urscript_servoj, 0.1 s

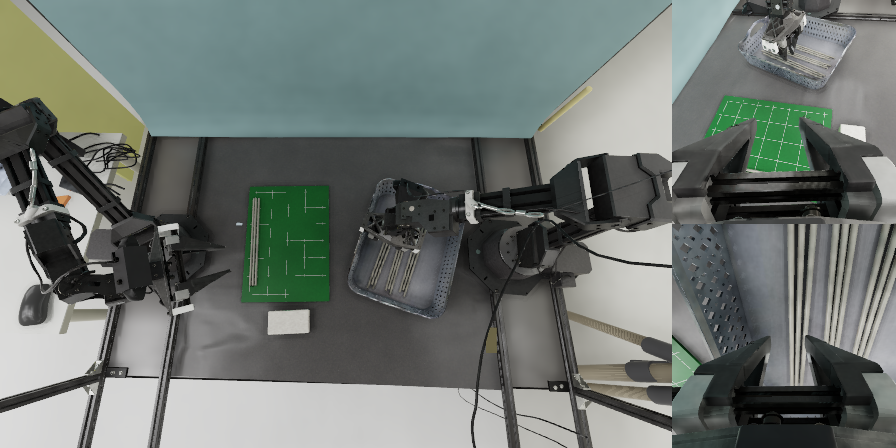R joints -3 8 32 -1 50 106, 31 -133 54, -1 3 -100, -35 -93 -2, 32. L joints -59 -40 47 64 77 -83, -65 212 277, 30 -83 -46, -95 -28 -12, 39. Camera -141 -5 809, 27 1 -96, 2 -100 0
servoj([-0.0449, 0.1382, 0.5545, -0.0225, 0.8790, 1.8545]) # right
rq_move(129) # right
servoj([-1.0268, -0.6997, 0.8153, 1.1144, 1.3475, -1.4542]) # left
rq_move(102) # left

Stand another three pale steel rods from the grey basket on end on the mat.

servoj([-0.0456, 0.1780, 0.5858, -0.0290, 0.8544, 1.8613]) # right
rq_move(126) # right
rq_move(98) # left
